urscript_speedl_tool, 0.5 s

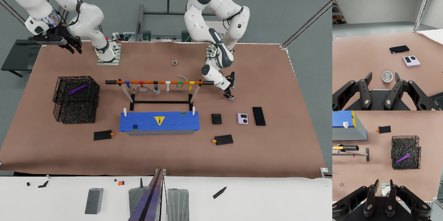R -501 611 551, 0 100 0, -100 0 2, 40. L 526 951 464, 77 62 -16, -23 3 -97, 75. Camera 1050, 0 95 31, 100 0 0

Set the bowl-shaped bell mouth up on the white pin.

speedl(in_tool([-0.001, 0.000, 0.003, 0.00, 0.00, 0.00]), a=5) # right
rq_move(139) # right
speedl(in_tool([0.000, 0.002, 0.005, -0.01, 0.05, -0.05]), a=5) # left
rq_move(35) # left
